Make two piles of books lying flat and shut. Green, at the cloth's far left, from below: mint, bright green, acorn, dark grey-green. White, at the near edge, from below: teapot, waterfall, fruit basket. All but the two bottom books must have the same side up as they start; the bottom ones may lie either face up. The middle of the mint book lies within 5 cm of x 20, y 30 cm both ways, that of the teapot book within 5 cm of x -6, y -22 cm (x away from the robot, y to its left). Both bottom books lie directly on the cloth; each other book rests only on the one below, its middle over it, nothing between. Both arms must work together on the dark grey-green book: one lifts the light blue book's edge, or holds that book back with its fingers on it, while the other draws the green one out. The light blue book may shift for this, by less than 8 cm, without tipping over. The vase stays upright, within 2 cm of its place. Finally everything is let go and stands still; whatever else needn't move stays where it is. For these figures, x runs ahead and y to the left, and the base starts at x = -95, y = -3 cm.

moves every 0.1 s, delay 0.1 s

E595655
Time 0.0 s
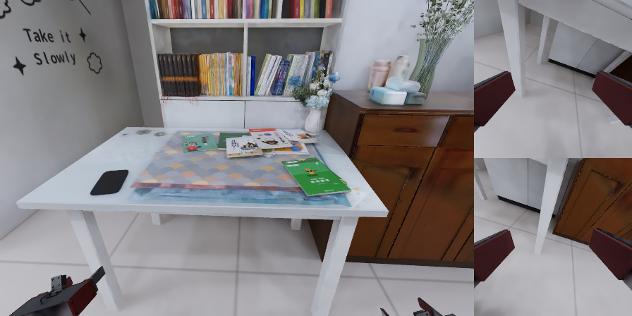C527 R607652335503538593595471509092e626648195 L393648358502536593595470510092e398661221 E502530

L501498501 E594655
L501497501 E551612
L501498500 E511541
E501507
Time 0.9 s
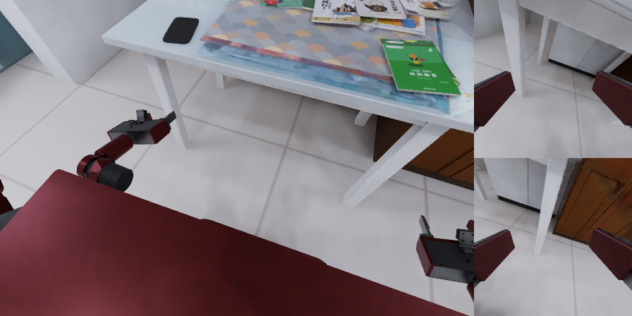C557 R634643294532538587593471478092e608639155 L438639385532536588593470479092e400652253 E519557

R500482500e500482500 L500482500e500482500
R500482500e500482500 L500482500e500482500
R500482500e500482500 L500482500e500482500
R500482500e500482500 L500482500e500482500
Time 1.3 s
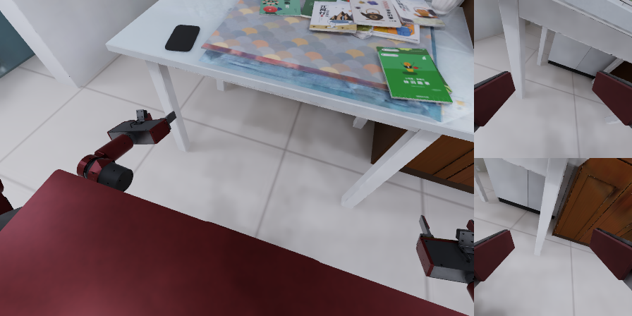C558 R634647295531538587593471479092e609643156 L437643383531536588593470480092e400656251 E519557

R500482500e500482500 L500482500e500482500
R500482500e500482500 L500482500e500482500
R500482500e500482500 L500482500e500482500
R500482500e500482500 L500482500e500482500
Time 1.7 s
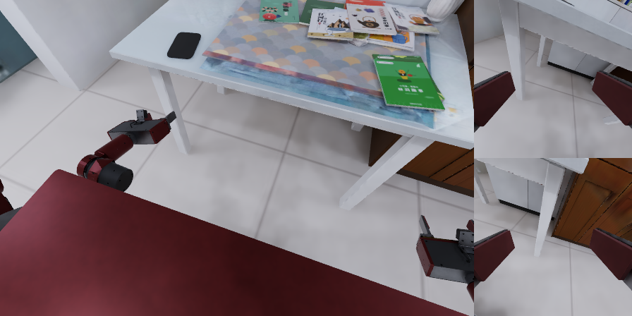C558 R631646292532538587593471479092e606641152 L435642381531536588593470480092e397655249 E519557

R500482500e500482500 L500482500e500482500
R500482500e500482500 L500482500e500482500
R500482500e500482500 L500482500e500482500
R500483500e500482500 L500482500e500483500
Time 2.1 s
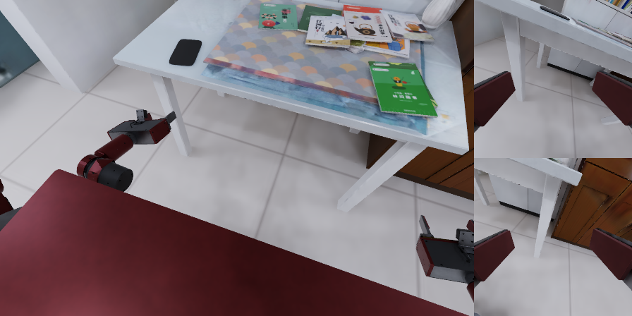C557 R634642293532538587593471478092e608638154 L438638383531536588593470479092e400651252 E519557

R500482500e500482500 L500482500e500483500
R500482500e500482500 L500482500e500482500
R500482500e500482500 L500482500e500482500
R500482500e500482500 L500482500e500482500
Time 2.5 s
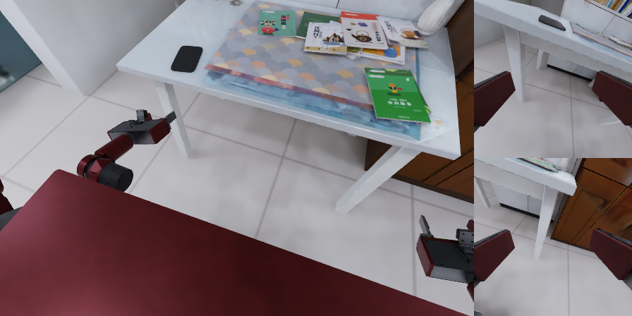C558 R629641294531538587593471479092e604637155 L431637382530536588593470480092e395650249 E519557

R500482500e500482500 L500482500e500482500
R500482500e500482500 L500482500e500482500
R500482500e500482500 L500482500e500482500
R500482500e500482500 L500482500e500482500
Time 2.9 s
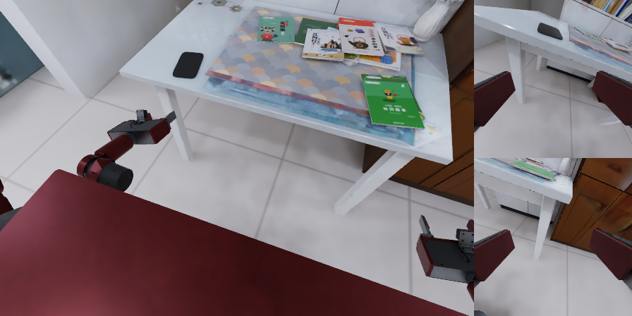C557 R633642298530538587594471480092e609637158 L435638384530536588594470481092e399650252 E519557

R500483500e500482500 L500482500e500483500
R500483500e500482500 L500482500e500483500
R500482500e500482500 L500482500e500482500
R500482500e500482500 L500482500e500482500
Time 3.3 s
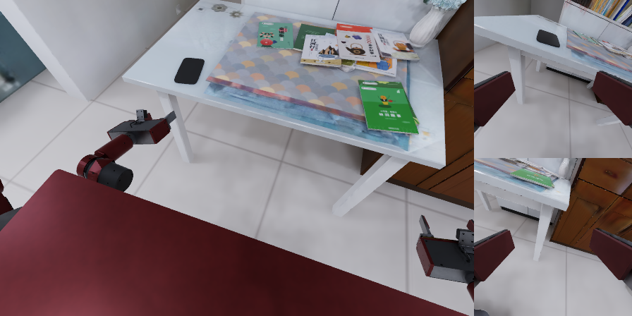C558 R633644294531538587593471479092e609640154 L436640382530536588593470480092e400653250 E519557

R500482500e500482500 L500482500e500482500
R500482500e500482500 L500483500e500482500
R500482500e500482500 L500483500e500482500
R500482500e500482500 L500482500e500482501
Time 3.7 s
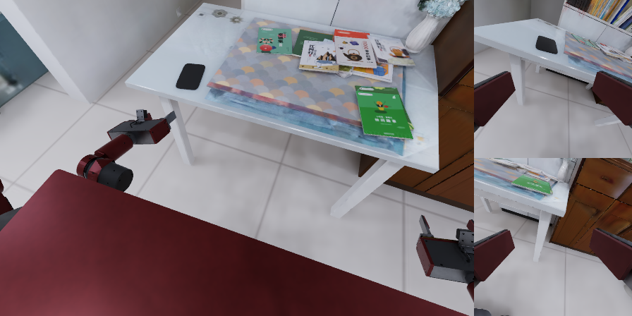C558 R632644294532538587593471479092e607639154 L436640382531536588593470480092e398652250 E519557

R500482500e500482500 L500482500e500482501
R500482500e500482500 L501482500e500482501
R500482500e500482500 L501482500e500482501
R500482500e500482500 L500482500e500482500
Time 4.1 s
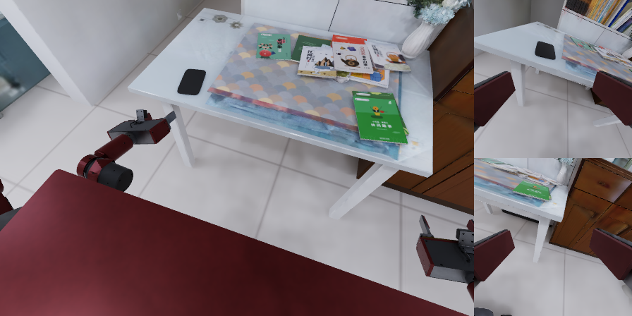C558 R635644287532538587593471478092e608640148 L439640378532536588593470479092e401653247 E519557

R500482500e500482500 L500482500e500482500
R500482500e500482500 L500482500e500482500
R500483500e500482500 L500482500e500482500
R500483500e500482500 L500482500e500482500
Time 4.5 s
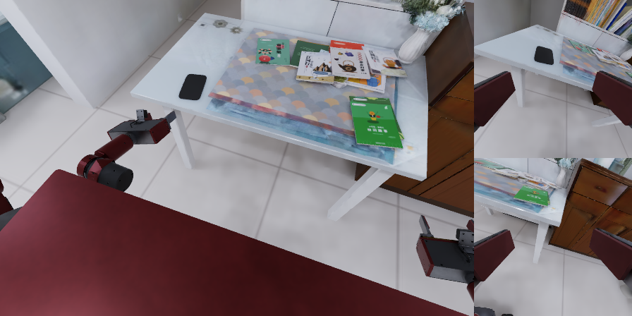C557 R636639295532538587593471479092e611634156 L440635384531536588593470480092e402648252 E519557

R500482500e500482500 L500482500e500482500
R499482500e500482500 L500482500e500482500
R499482500e500482500 L500482500e500482500
R500488500e500488500 L500488500e500488500
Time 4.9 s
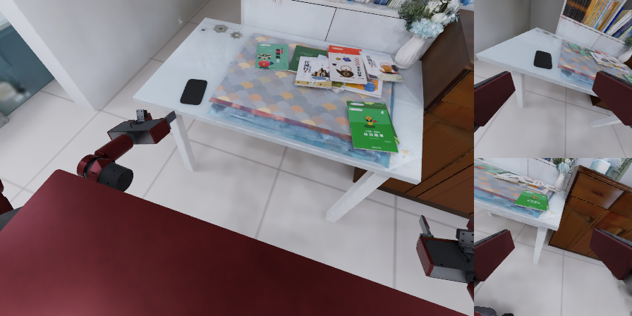C557 R636647295531538587594471480092e613643156 L439643382530536588594470481092e403656249 E519557

R501495500e500495500 L500495500e500495500
Re500499500 Le500499500
Re500499500 Le500499500
Re500499500 Le500499500
Re500499500 Le500499500
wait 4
B505502498
B509504496
B513506494
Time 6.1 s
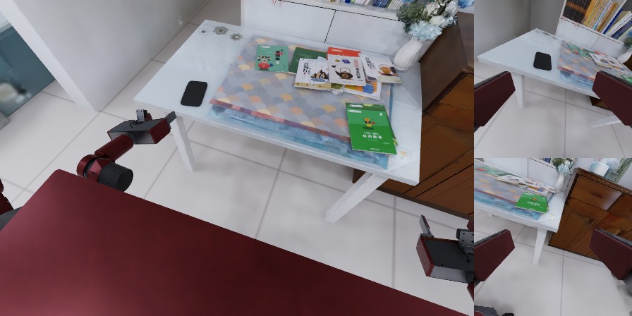C558 R637644293531538587594471480092e613639154 L440640380530536588593470480092e404653249 E519557

B516508493
B517509493
B517509492
B518508492
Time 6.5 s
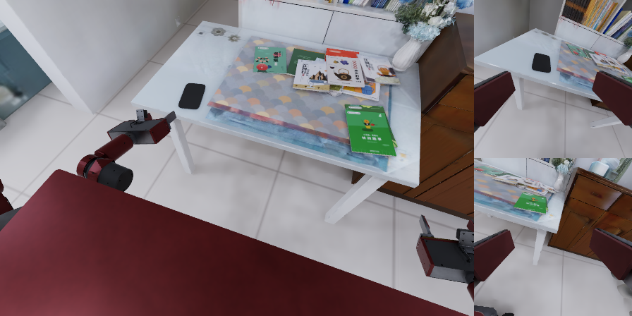C557 R635645300531538587593471479092e611641161 L438641388530536588593470480092e402654256 E519557

B518508492
B518508492
B517508492
B517509492
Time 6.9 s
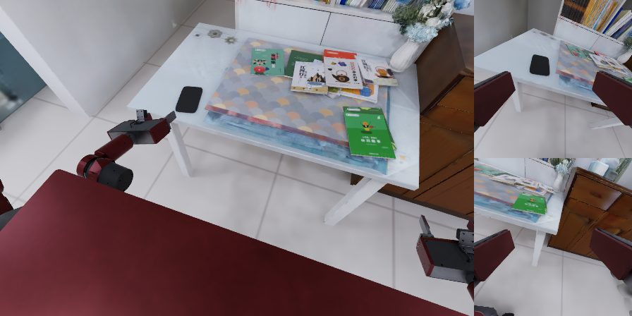C558 R635644293531538587593471479092e610639154 L438640381530536588593470480092e401653249 E519557

B517509492
B517509492
B517508492
B517508492
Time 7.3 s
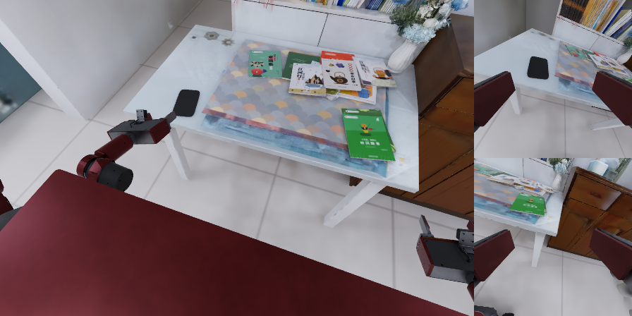C558 R633644295532538587593471478092e607640155 L437640384531536588593470479092e399653253 E519557

B517508492
B517508492
B517509492
B518509491
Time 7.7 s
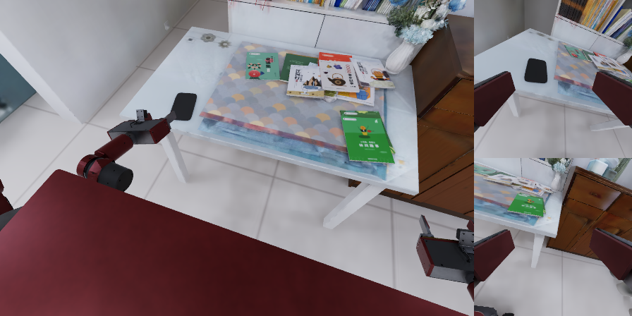C557 R633644296531538587593471479092e609640157 L436640384530536588593470480092e399653252 E519557

B518509492
B518508492
B517508492
B517508492
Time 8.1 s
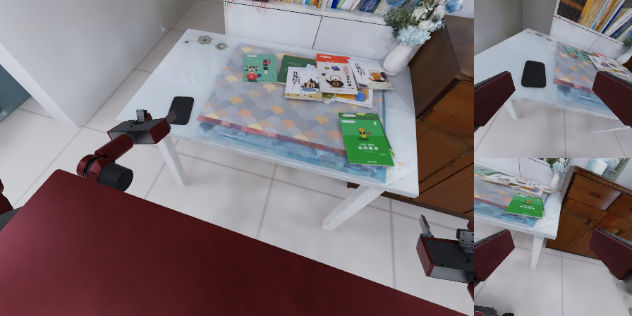C558 R634644297531538587593471479092e610640158 L438640385530536588593470480092e401653253 E519557

B517509491
B517509491
B517509492
B517508492
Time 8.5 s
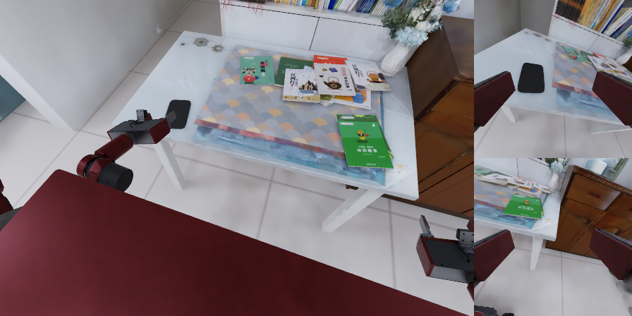C557 R635645296531538587594471479092e610641157 L437642384530536588593470480092e401654252 E519557

B517508492
B517508492
B517508492
B518509492
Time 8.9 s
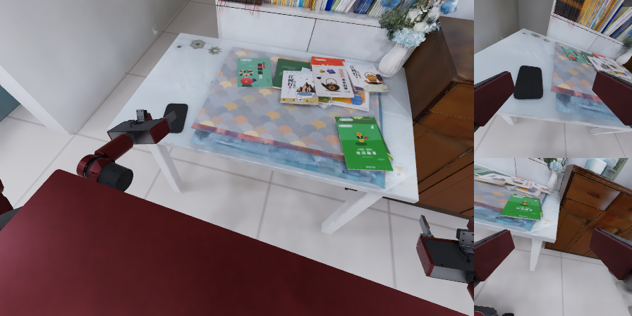C558 R633646294532538587593471479092e608642155 L437643383531536588593470479092e399655251 E519557

B518509492
B518509492
B517509492
B517508492
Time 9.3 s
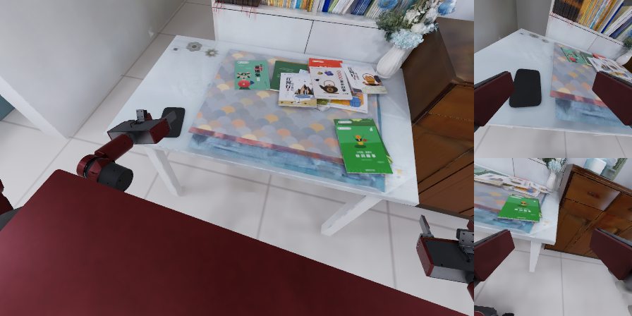C557 R635643297531538587594471480092e611638157 L438639383530536588593470480092e402652251 E519557

B517508492
B517508492
B517508492
B517509491
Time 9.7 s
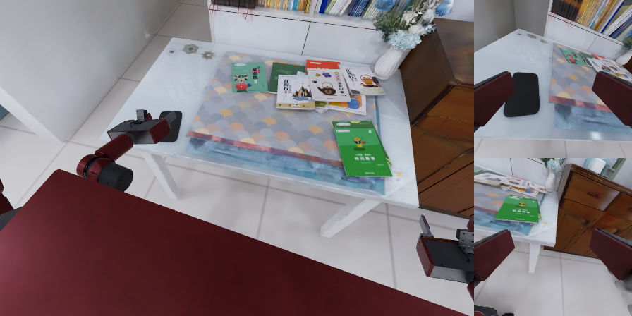C557 R633644298530538587594471480092e610640158 L435640384530536588594470481092e400653252 E519557

B517509491
B517509492
B517509492
B517508492
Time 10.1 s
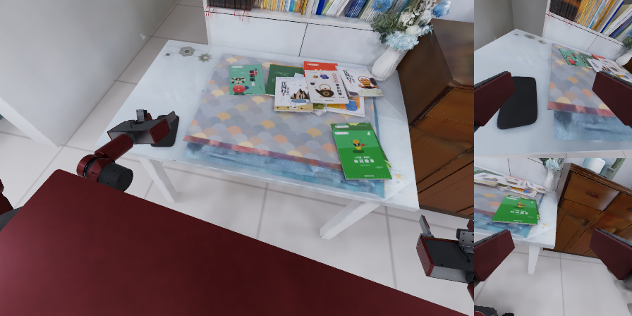C558 R631645295531538587593471479092e606640155 L434641383531536588593470480092e397654251 E519557

B517508492
B517508492
B517508492
B517509492
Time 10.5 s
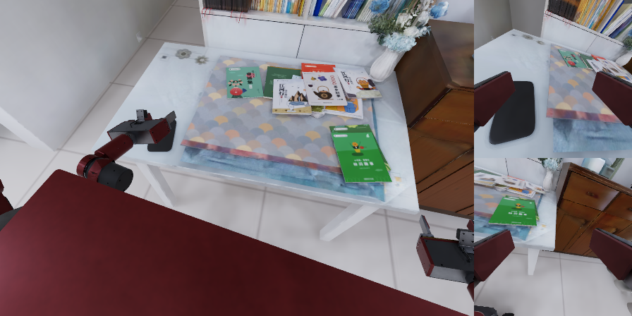C557 R634646295532538587593471478092e609642156 L438642384531536588593470479092e400655253 E519557

B517509491
B518509492
B518509492
B518508492
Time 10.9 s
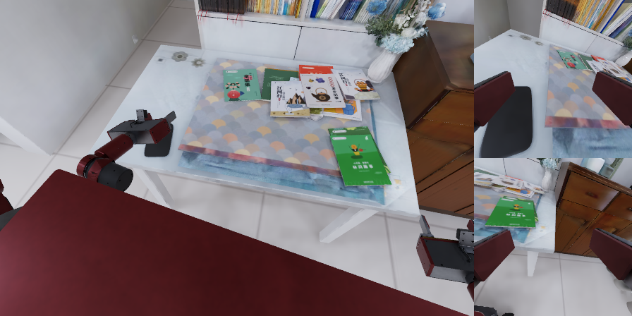C558 R635645295531538587593471479092e610641156 L438641383530536588593470480092e401654251 E519557

B517508492
B517508492
B517508492
B517509492
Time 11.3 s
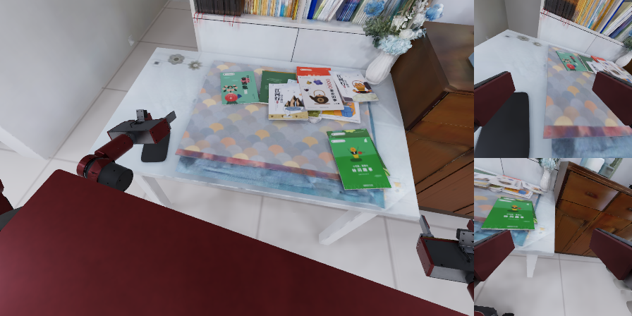C558 R636648291531538587593471479092e612644152 L440644380530536588593470480092e403657248 E519557

B517509492
B517509491
B517509491
B517508492
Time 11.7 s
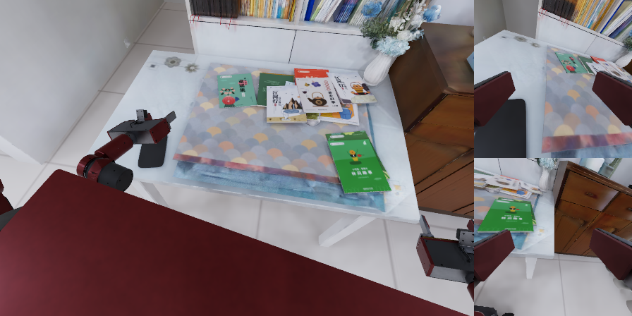C558 R636645294531538587593471479092e611641154 L439642381530536588593470480092e402654249 E519557

B517508492
B517508492
B517509492
B517509492
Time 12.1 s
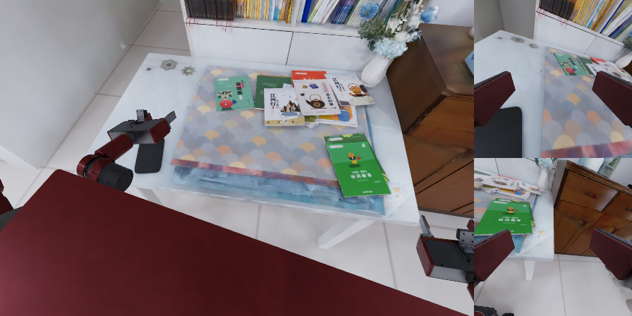C557 R635644296531538587593471479092e610640157 L438640384530536588593470480092e401653252 E519557

B517509492
B517508492
B517508492
B517508492
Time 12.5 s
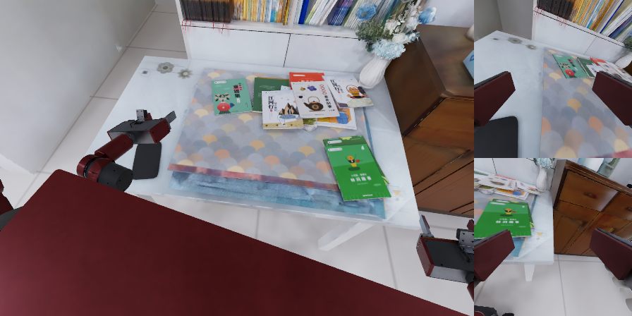C557 R634644295531538587593471479092e610640156 L437641383530536588593470480092e401653251 E519557

B517509492
B517509492
B517509491
B517509491
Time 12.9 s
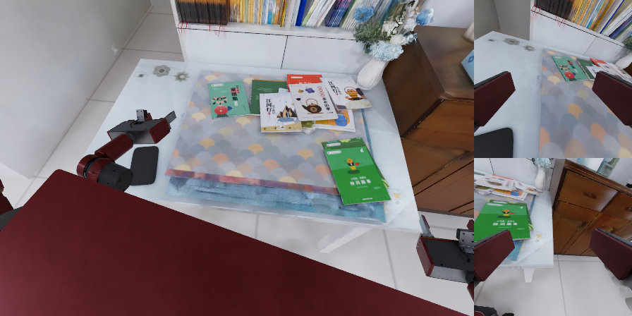C557 R635647295531538587593471479092e610643156 L438643383530536588593470480092e401656251 E519557

B517508492
B517508492
B517508492
B517509492
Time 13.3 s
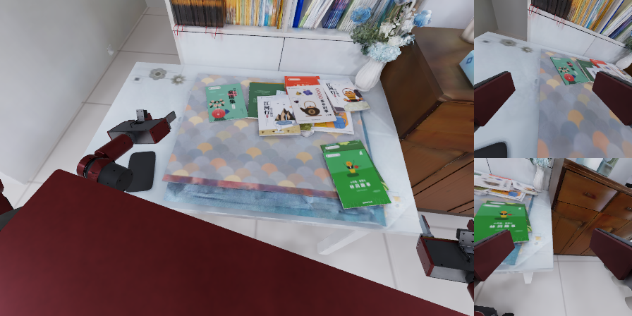C557 R635643296531538587593471479092e611639156 L438639384530536588593470480092e401652252 E519557

B517509492
B517509492
B518509492
B518508491
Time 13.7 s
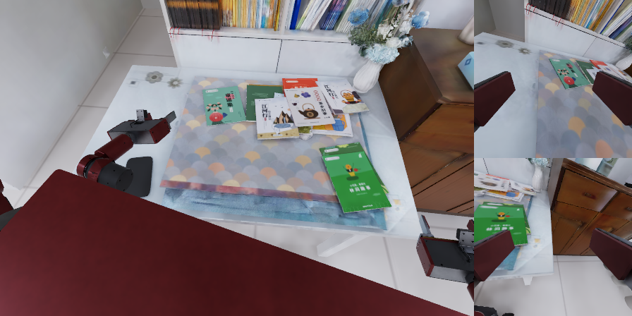C557 R636646298530538588594471480092e613642158 L438643384529536589594470481092e403655251 E519557

B518508491
B517508492
B517509492
B517509492
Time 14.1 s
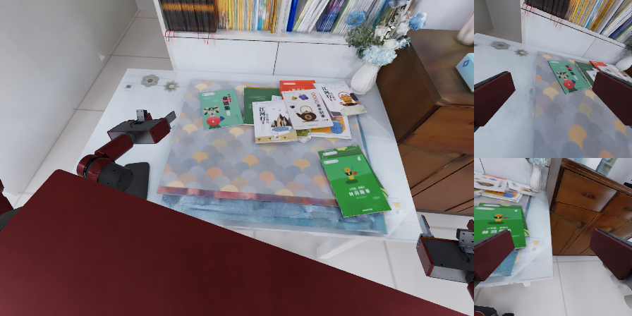C558 R636644295531538587593471479092e611640155 L439640383530536588593470480092e402653251 E519557

B517509492
B517509492
B517508492
B517508492
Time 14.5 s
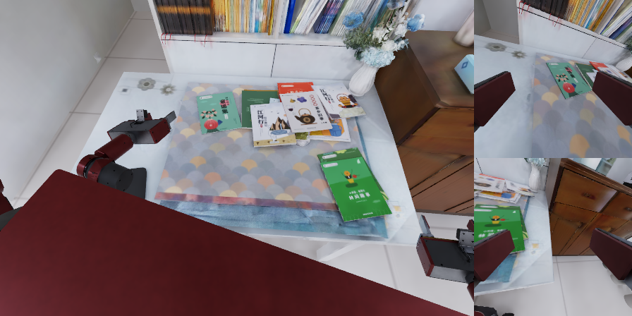C557 R635645292531538587593471479092e610641153 L438641381531536588593470480092e401654249 E519557

B517508492
B517509492
B517509492
B517509491
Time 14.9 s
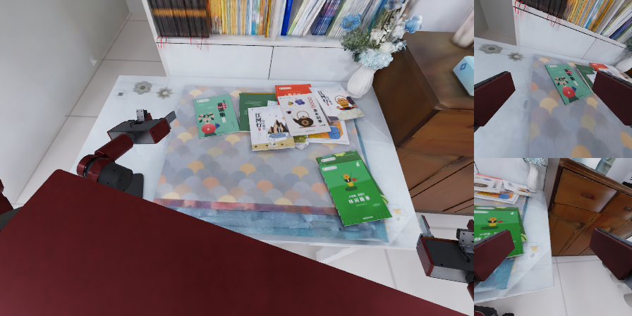C557 R635644295532538587593471479092e610640156 L439640384531536588593470480092e402653252 E519557

B517509491
B517508491
B517508492
B517508492
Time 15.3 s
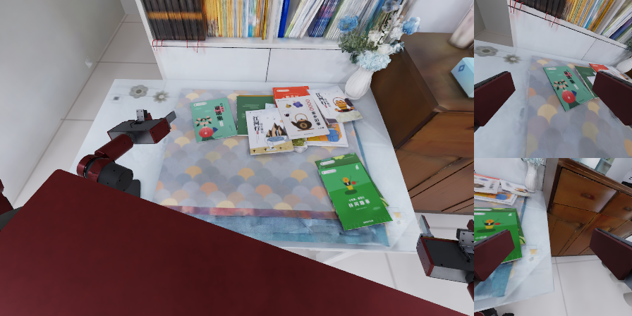C557 R632647291532538587593471478092e606643152 L436643381531536588593470479092e398656250 E519557

B517509492
B517509492
B517509492
B517509492
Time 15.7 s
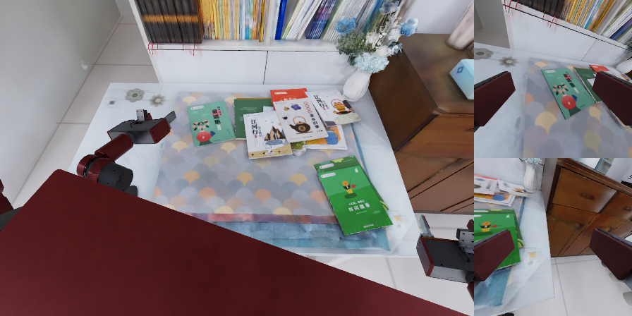C557 R635644296531538587594471480092e611639157 L438640383530536588593470480092e401653251 E519557

B517508492
B517508492
B516508492
B516509492
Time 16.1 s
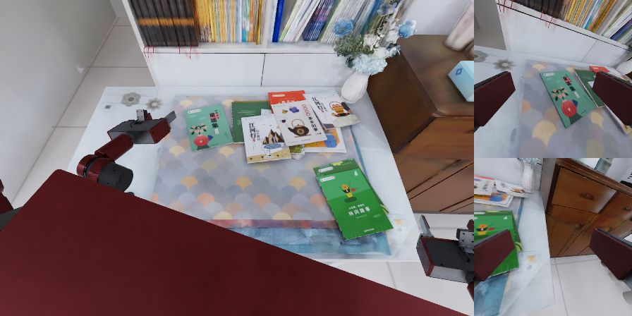C558 R633647296531538587593471479092e608642157 L436643385531536588593470480092e399656253 E519557

B517509492
B517509492
B517509492
B517508492
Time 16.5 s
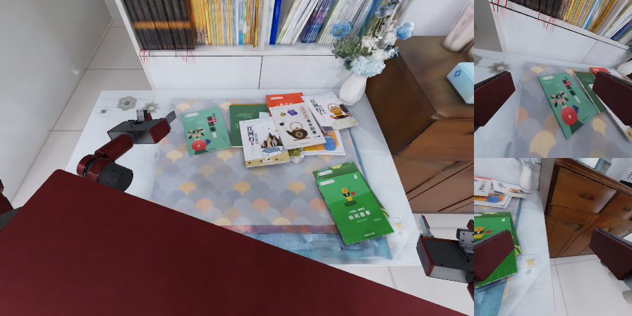C558 R634645296531538587594471480092e610641156 L437641383530536588593470480092e401654251 E519557

B517508492
B517508492
B517508492
B517509491
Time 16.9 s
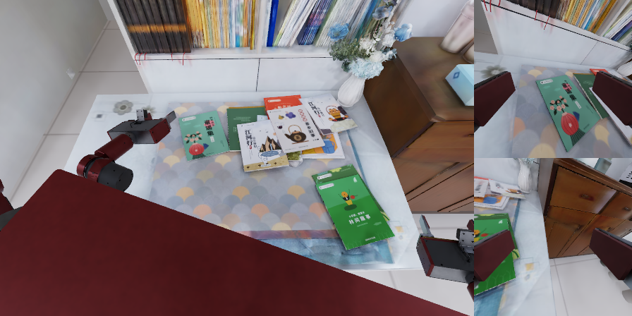C556 R634642299531538587593471479092e609638160 L437639387530536588593470480092e400651255 E519557

B517509491
B517509492
B517509492
B517508492
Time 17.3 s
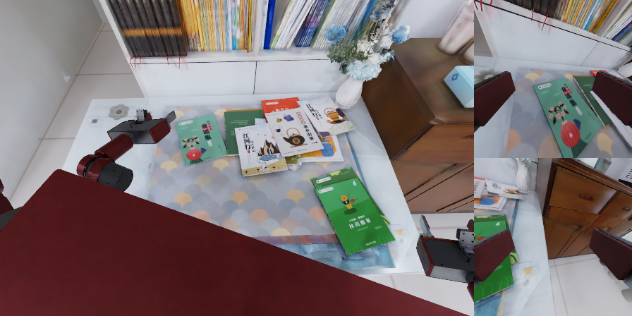C557 R636642297530538587594471480092e613638157 L438638383530536588594470481092e403651251 E519557

B517508492
B517508492
B512506494
B508504496
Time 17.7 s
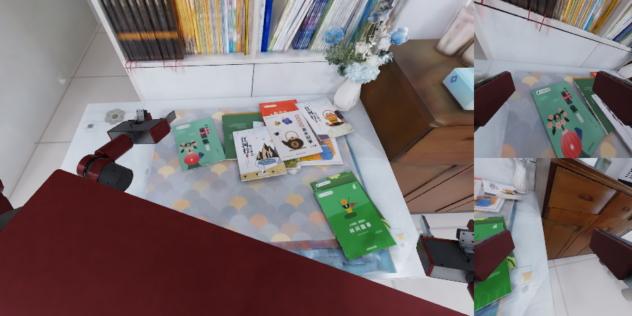C558 R635642299530538588594471480092e612638159 L437638384529536589594470481092e401651251 E519557

hold
hold
hold
hold
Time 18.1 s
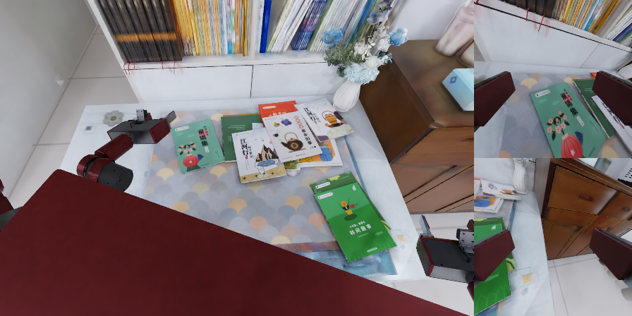C558 R635642298530538588594471480092e612639160 L437638383529536589594470481092e403651251 E519557

hold
R494502504497499501500 L506504503498499501493
R489505508494498502500 L513508505496498503493
R476509519488495503500 L529517510491497506476
R466513527482493505500 L542524515487495509478
R456514536478492506495 L553527520485494511466
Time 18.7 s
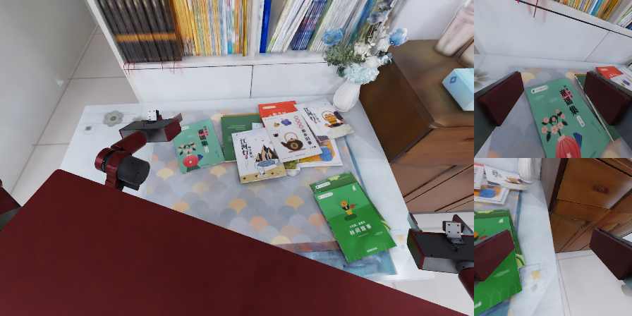C558 R628647303524552582595472489092e613644174 L445645386523547585596476488068e416652258 E519557

R450517540475491507495 L559530522483493512470
R448516543474490508495 L559531522482493512463
R447516543474490508500 L558530521483493512471
R449516541475491507500 L544529519488495508482
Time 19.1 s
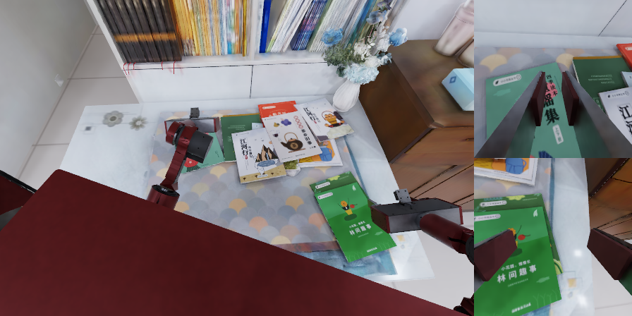C558 R607656319507581558598483512086e609650219 L469660395504570571600493502015e445645275 E519557

R451515538476491507500 L531528516492497505488
R466513527481493505495 L515523511497498503500
R477509519486494504495 L505516508
R484515515492497502500 L501509504
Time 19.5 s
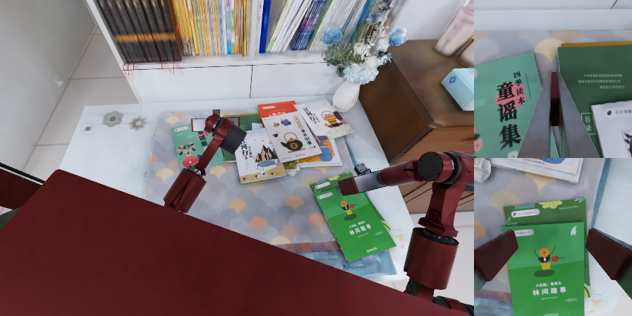C558 R589662332494595529597498526082e602642250 L481671400496577564600499506000e455639285 E519557

R489520513
R493520509
R497517506
R499509503
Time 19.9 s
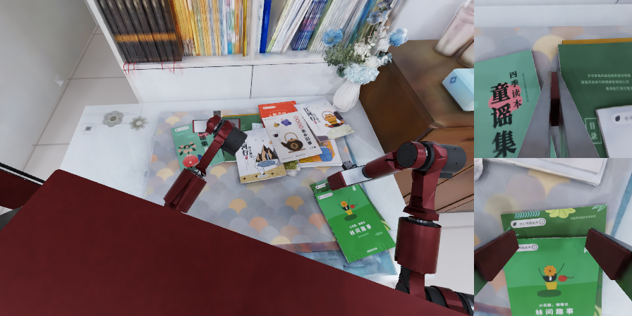C558 R586670337492597525596500528081e599640253 L481672401496577564600500506000e455640285 E519557

R500502500
hold
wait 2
R497502506 L500502494
R495505511 L500504488
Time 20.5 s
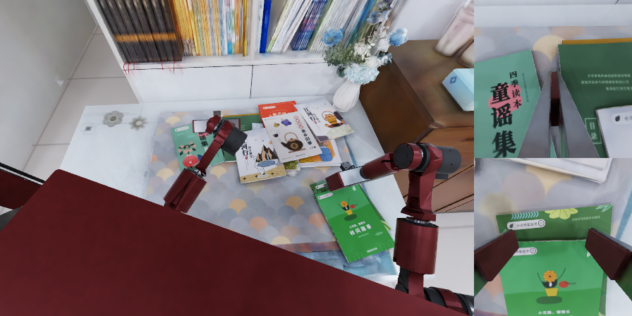C558 R585672338492597525596500528081e599641253 L481672401496577564600500507000e454640285 E519557

R497510508 L499509491
R498513505 L499513495
R502510495 L499508488
R505506486500502500500 L498502480
